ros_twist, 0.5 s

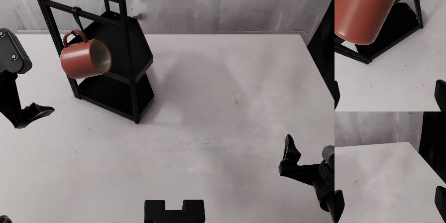R 177 -316 178, 97 -13 -21, -13 -99 2, 100. L 260 249 247, 59 -31 -75, -75 -55 -36, 100. Camera -102 -19 638, 62 0 -79, 1 -100 0

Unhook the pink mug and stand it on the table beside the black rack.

right_twist: {linear: {x: 0.000, y: 0.000, z: 0.000}, angular: {x: 0.00, y: 0.00, z: 0.00}}
right_gripper: {position: 0.100}
left_twist: {linear: {x: 0.092, y: -0.002, z: 0.017}, angular: {x: -0.05, y: -0.04, z: -0.45}}
left_gripper: {position: 0.100}
